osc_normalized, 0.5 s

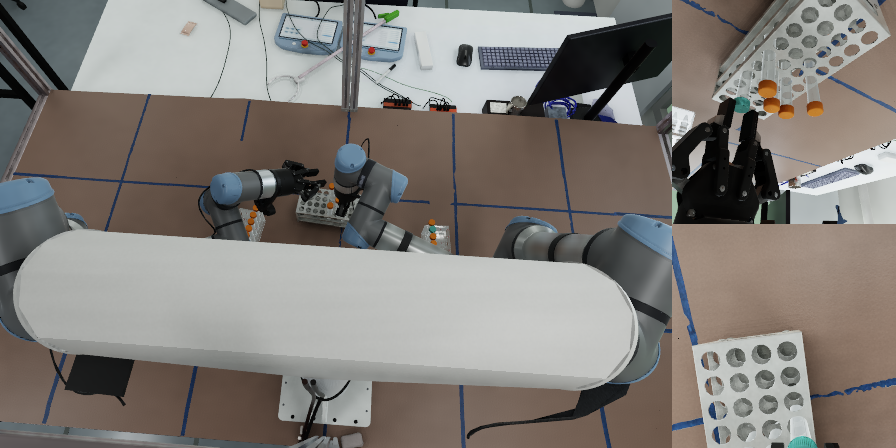R 480 -14 139, 3 4 -100, -97 23 -2, 29. L 505 68 272, 47 -69 -54, 83 56 0, 36. Camera -151 -27 1394, 42 3 -91, 7 -100 0

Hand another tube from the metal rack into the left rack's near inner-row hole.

[0.004, 0.001, -0.027, 0.000, 0.000, 0.000, 0.35, 0.000, 0.000, 0.000, 0.000, 0.000, 0.000, 0.18]
